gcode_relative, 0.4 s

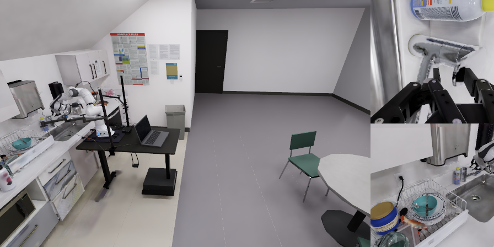R 785 -229 190, 69 -2 -73, 73 -1 69, 38. Camera -1224 1974 1231, 6 -89 -45, -100 -6 0

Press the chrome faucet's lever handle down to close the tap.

G91 G1 X0.5 Y-0.1 Z6.6 A0.0 B0.0 C0.0 S52.4
